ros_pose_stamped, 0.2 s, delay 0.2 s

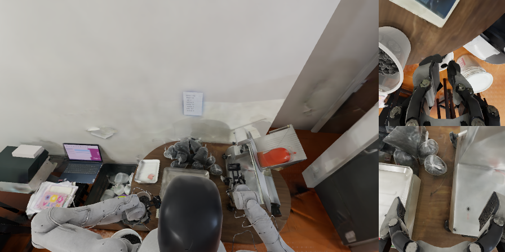R 456 -248 278, 80 11 -58, 15 -99 2, 120. L 220 239 104, 6 -14 -99, -81 -59 3, 8. Camera -42 -8 1214, 69 4 -72, 8 -100 2
right_pose: {position: {x: 0.4561, y: -0.2483, z: 0.2775}, orientation: {x: -0.888, y: -0.069, z: -0.455, w: 0.025}}
right_gripper: {position: 0.1202}
left_pose: {position: {x: 0.2202, y: 0.2386, z: 0.1040}, orientation: {x: 0.890, y: -0.449, z: 0.060, w: 0.050}}
left_gripper: {position: 0.0082}

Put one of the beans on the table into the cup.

left_pose: {position: {x: 0.2701, y: 0.2749, z: 0.1446}, orientation: {x: 0.917, y: -0.396, z: 0.035, w: 0.025}}
left_gripper: {position: 0.0000}
